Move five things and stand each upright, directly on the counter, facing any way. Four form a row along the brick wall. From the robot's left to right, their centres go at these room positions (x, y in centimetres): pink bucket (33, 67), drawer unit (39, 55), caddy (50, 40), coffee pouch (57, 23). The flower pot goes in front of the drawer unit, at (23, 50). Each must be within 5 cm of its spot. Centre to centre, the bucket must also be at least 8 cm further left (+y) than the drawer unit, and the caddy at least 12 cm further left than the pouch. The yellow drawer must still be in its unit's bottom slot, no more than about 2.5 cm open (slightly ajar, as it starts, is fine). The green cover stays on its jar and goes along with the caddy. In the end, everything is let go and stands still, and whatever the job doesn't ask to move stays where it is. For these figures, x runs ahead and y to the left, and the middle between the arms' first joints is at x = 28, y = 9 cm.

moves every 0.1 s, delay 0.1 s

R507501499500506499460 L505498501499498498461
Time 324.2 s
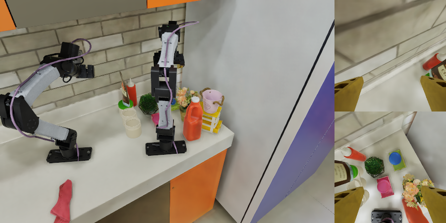C538 R501634509494589546600502508094 L394639501493560580600501508095

R513501498499511498460 L511495502497497496461
R523503496499520497470 L522489505496495494479
R530503494499527496491 L530480506496494492500
R539504491499535495495 L541475508496492490500
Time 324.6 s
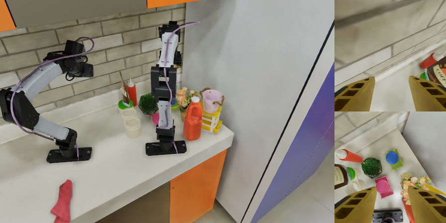C538 R505635509500589545600500498049 L400638502495563577600498508056

R545502488501540494500 L547474508495490490500
R550501486502543493500 L555481508493488491500
R551501484502545492500 L557488508492487492500
R551501484503545491500 L553504506490485495500
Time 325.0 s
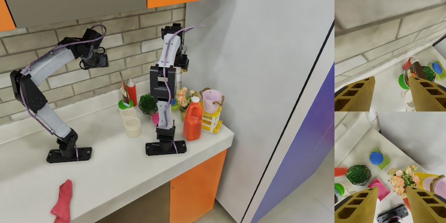C538 R517637506521590539593494463047 L421630506500567574599488510056

R551502484502545491500 L549515505489485498500
R551504484502546490500 L539525502489485501500
R551506484502546490500 L532530501489487504500
R550508483501546490500 L520530499491488506500
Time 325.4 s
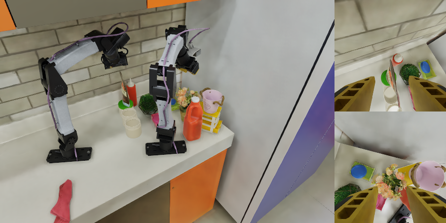C538 R534639501545586523564488424047 L443636510496577564597487522056

R550508482502546490500 L513527499493490507500
R548509481502546489500 L503517498496493506500
R546508480502546488500 L497506497499495504500
R544509479502545487500 L494498498501497503500
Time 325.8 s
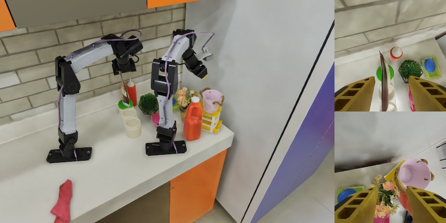C538 R548643497557582501524485404047 L447644510489581558596492528056

R542509478502545487500 L494496498501498503500
R538507479501541487500 L494496498501498504500
R533506480501537487500 L494496498501498504500
R526504482500530489500 L496497499501499503500
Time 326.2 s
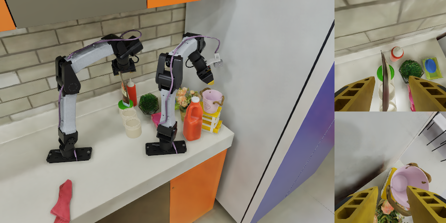C538 R561648494560577478482486403047 L447643510488580558595493530056

R521503482499524491500 L498500499
R513499486498516493500
R507496489497509494500
R502494491496505496500
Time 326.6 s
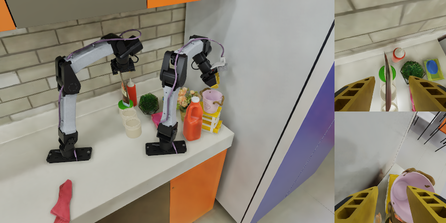C538 R566651491559575468464489407047 L446642509486580559595494530056

R501494491496503497500
R501494491495502498500
R501495492495502498500
R501496494496501498500
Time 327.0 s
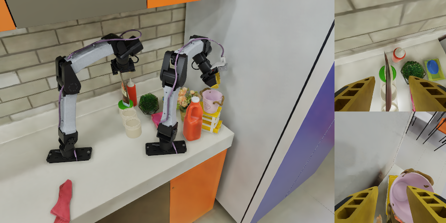C538 R566650490559573467462489408047 L446643509486580559595495530056

R501498496497501499500
R500499497
hold
hold
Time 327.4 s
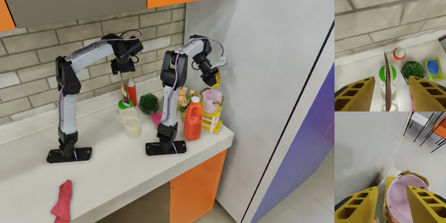C538 R566649489560572464461487409047 L446643509486580559595495530056

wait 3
R501504501501501500500 L500503499500499499500
R502508502502503499500 L499505498501498499500
R502516502502505499500 L499513497501497499500
R503525502502507500500 L498518496501498498500
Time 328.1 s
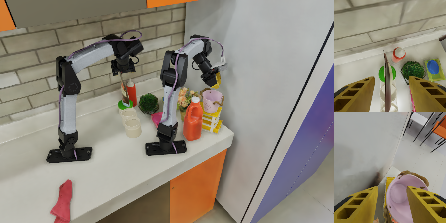C538 R566649489560572464459488409047 L446645509485580558595495531056

R503531501501507500500 L497519497502498498500
R503532501501507500500 L496515498504498496500
R503528501501506500500 L497508499505499495500
R502524501501504500500 L497506499505499496500
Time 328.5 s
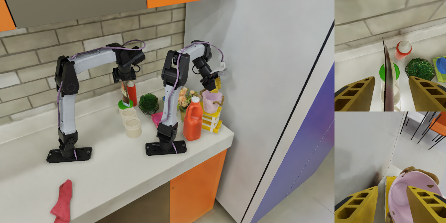C538 R567657489557572459454487412047 L445655508482581556595499532056

R501519500 L498501500504499496500
R500516499 L498499499503499497500
R500511500 L497495499503499497500
R500508500 L496493498503499498500
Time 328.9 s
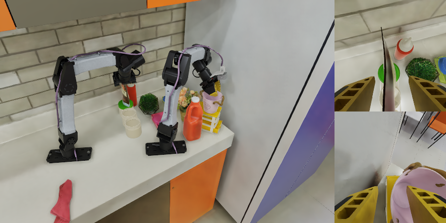C538 R567662489556571458452487413047 L446659508483581556595497532056

R500505500 L496492498503499498500
R500505499 L496490498503499498500
R500505498 L495491498503499498500
R500505498 L495491498
